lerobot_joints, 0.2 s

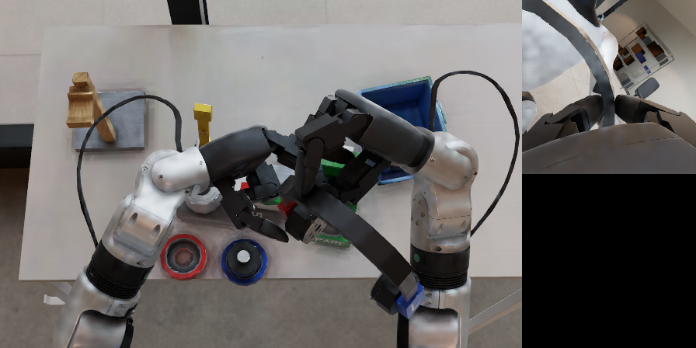R joints -47 -18 -10 7 26 -2 60, 259 -44 363, -72 69 -9, 38 50 78, 9, tips -23 79 126, -23 96 123, -56 47 56. L joints -51 17 -19 3 -18 38 -42, 267 -47 276, -72 -69 -11, 69 -72 4, 49, tips 13 49 127, 12 106 132, 44 34 51. Camera 39 1 1029, 34 -1 -94, -3 -100 0
{"right_j1.pos": -47.4, "right_j2.pos": -18.1, "right_j3.pos": -10.0, "right_j4.pos": 6.8, "right_j5.pos": 25.9, "right_j6.pos": -1.6, "right_j7.pos": 60.0, "right_grip.pos": 10, "right_thumb_x.pos": -23.0, "right_thumb_y.pos": 79.3, "right_thumb_z.pos": 125.7, "right_index_x.pos": -23.1, "right_index_y.pos": 96.4, "right_index_z.pos": 123.1, "right_middle_x.pos": -56.3, "right_middle_y.pos": 47.2, "right_middle_z.pos": 56.0, "left_j1.pos": -51.5, "left_j2.pos": 17.3, "left_j3.pos": -18.6, "left_j4.pos": 2.7, "left_j5.pos": -17.7, "left_j6.pos": 38.2, "left_j7.pos": -41.9, "left_grip.pos": 51, "left_thumb_x.pos": 13.2, "left_thumb_y.pos": 48.5, "left_thumb_z.pos": 126.5, "left_index_x.pos": 12.3, "left_index_y.pos": 106.0, "left_index_z.pos": 132.1, "left_middle_x.pos": 43.9, "left_middle_y.pos": 34.2, "left_middle_z.pos": 51.5}

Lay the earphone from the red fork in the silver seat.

{"right_j1.pos": -47.3, "right_j2.pos": -18.1, "right_j3.pos": -10.0, "right_j4.pos": 6.8, "right_j5.pos": 25.9, "right_j6.pos": -1.6, "right_j7.pos": 60.0, "right_grip.pos": 0, "right_thumb_x.pos": -23.0, "right_thumb_y.pos": 79.2, "right_thumb_z.pos": 125.7, "right_index_x.pos": -23.1, "right_index_y.pos": 96.5, "right_index_z.pos": 123.1, "right_middle_x.pos": -56.3, "right_middle_y.pos": 47.2, "right_middle_z.pos": 56.0, "left_j1.pos": -51.1, "left_j2.pos": 17.3, "left_j3.pos": -19.0, "left_j4.pos": 2.2, "left_j5.pos": -17.5, "left_j6.pos": 39.0, "left_j7.pos": -41.3, "left_grip.pos": 25, "left_thumb_x.pos": 12.5, "left_thumb_y.pos": 51.9, "left_thumb_z.pos": 126.3, "left_index_x.pos": 11.5, "left_index_y.pos": 102.4, "left_index_z.pos": 131.7, "left_middle_x.pos": 43.9, "left_middle_y.pos": 34.2, "left_middle_z.pos": 51.5}
